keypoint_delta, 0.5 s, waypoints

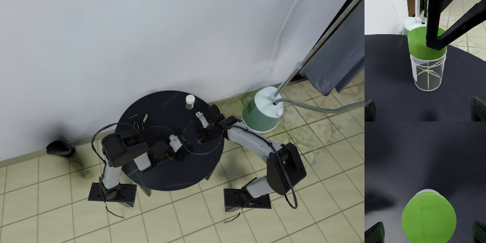R 128 858 433, -23 91 34, 83 1 55, 75. L 45 899 397, 81 24 53, 55 0 -84, 82. Camera 962, 2 87 50, 100 -2 0

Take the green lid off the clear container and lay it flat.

R496521507505501504498500498 L500500500497500504502500496
